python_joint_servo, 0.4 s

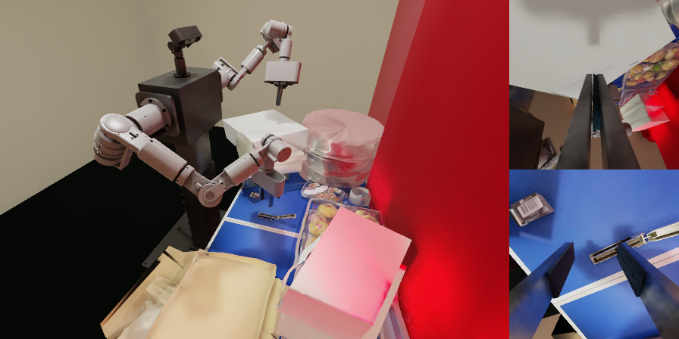R joints -35 94 45 -72 43 110 -12, 398 -88 76, -4 11 -99, 89 -44 -8, 46. L joints -55 49 25 -106 -146 68 -140, 344 233 404, 4 -50 -87, 100 -5 8, 0. Camera 634 -874 803, -29 77 -56, 94 35 0
right.servo_j([-0.613, 1.636, 0.782, -1.253, 0.756, 1.916, -0.212])
right.gripper.move(0.046)
left.servo_j([-0.967, 0.847, 0.440, -1.852, -2.554, 1.180, -2.445])
left.gripper.move(0.000)

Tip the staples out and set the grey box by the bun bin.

right.servo_j([-0.542, 1.664, 0.758, -1.060, 0.969, 1.878, -0.993])
right.gripper.move(0.055)
